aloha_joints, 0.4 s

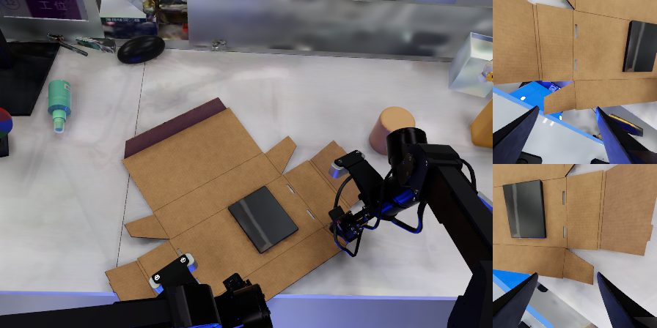R joints 2 106 81 -57 -17 -33, 364 -234 73, 7 30 -95, 60 -77 -20, 87. L joints -69 97 68 -52 -19 -107, 169 14 75, 31 -2 -95, 60 -77 21, 87. Camera -4 -1 857, 51 -3 -86, 6 -100 7
[-1.210, 1.689, 1.184, -0.908, -0.333, -1.866, 0.99, 0.037, 1.858, 1.409, -1.000, -0.304, -0.579, 1.00]

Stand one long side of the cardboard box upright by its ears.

[-1.207, 1.707, 1.143, -0.854, -0.333, -1.861, 1.00, 0.035, 1.864, 1.360, -0.946, -0.308, -0.581, 1.00]
